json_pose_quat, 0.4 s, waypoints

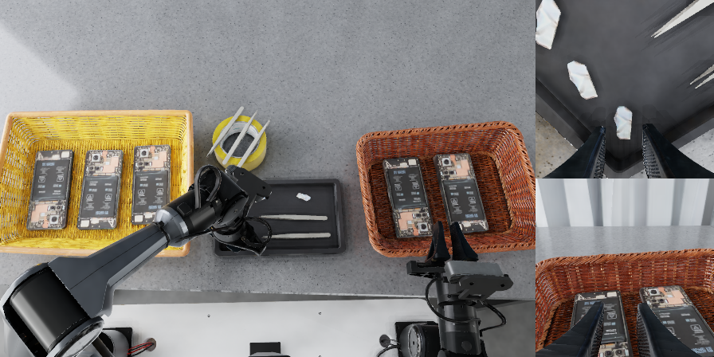R 182 -313 115, 99 -7 -10, -8 -100 -5, 22. L 200 59 26, -1 1 -100, -60 -80 0, 26. Camera -1 4 861, 35 -2 -94, -2 -100 1
{"right": {"position": [0.182, -0.313, 0.115], "rotation": [0.009, 0.741, -0.045, 0.670], "gripper": 0.022}, "left": {"position": [0.200, 0.059, 0.026], "rotation": [0.003, -0.950, 0.313, 0.007], "gripper": 0.026}}

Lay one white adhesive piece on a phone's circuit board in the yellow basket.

{"right": {"gripper": 0.021}, "left": {"position": [0.201, 0.060, 0.013], "rotation": [0.005, -0.949, 0.315, 0.006], "gripper": 0.025}}
